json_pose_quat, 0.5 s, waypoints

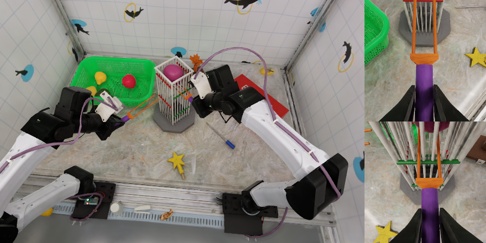R 291 -75 232, 48 47 -74, 69 -72 0, 18. L 199 183 210, 51 -48 -72, -70 -72 -2, 18. Camera -156 -47 829, 52 2 -85, 8 -100 2
{"right": {"position": [0.291, -0.075, 0.232], "rotation": [0.135, -0.866, -0.350, -0.331], "gripper": 0.018}, "left": {"position": [0.199, 0.183, 0.210], "rotation": [0.134, 0.857, -0.351, 0.353], "gripper": 0.018}}

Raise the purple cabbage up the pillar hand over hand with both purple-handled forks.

{"right": {"position": [0.290, -0.075, 0.232], "gripper": 0.000}, "left": {"position": [0.206, 0.182, 0.210], "rotation": [0.127, 0.860, -0.350, 0.348], "gripper": 0.000}}
